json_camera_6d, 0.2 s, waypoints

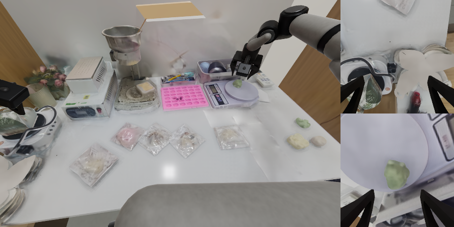R 320 -174 625, 9 58 81, -88 -34 33, 63. L -378 27 312, 0 70 72, -2 72 -70, 88. Base. Camera 427, 0 -69 -72
{"right": {"position": [0.320, -0.174, 0.625], "rotation": [-0.466, 0.744, -0.478, -0.881, -0.338, 0.333], "gripper": 0.063}, "left": {"position": [-0.378, 0.027, 0.312], "rotation": [1.000, 0.010, -0.013, -0.016, 0.719, -0.695], "gripper": 0.088}, "base": [0.000, 0.000, 0.000]}

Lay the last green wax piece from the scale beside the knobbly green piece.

{"right": {"position": [0.318, -0.169, 0.630], "rotation": [-0.466, 0.744, -0.478, -0.881, -0.338, 0.333], "gripper": 0.063}, "left": {"position": [-0.379, 0.028, 0.312], "rotation": [1.000, 0.006, -0.014, -0.013, 0.711, -0.703], "gripper": 0.089}, "base": [0.000, 0.000, 0.000]}
